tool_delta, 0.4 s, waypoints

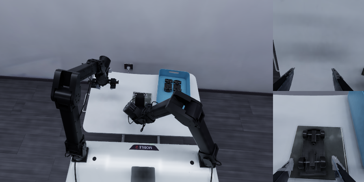R 30 892 483, 4 60 80, 100 0 -5, 67. L -178 838 559, 0 99 14, 100 0 -3, 61. Camera 938, 1 84 54, 100 -1 0

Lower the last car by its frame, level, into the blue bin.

R514501513500460500501 L503488497500502501499
